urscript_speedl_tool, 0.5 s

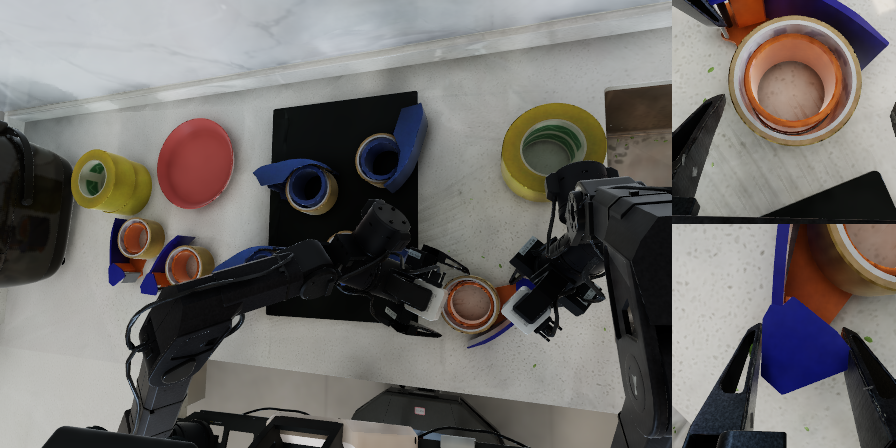R 62 674 -34, -34 87 -36, -74 0 68, 46. L -56 653 -49, 70 65 -31, -39 -2 -92, 100. Camera 719, -34 93 11, 94 34 0

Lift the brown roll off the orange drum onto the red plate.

speedl(in_tool([0.000, 0.000, -0.001, 0.00, 0.00, 0.00]), a=5) # right
rq_move(255) # right
speedl(in_tool([-0.013, -0.004, 0.073, 0.00, 0.00, 0.00]), a=5) # left
rq_move(0) # left
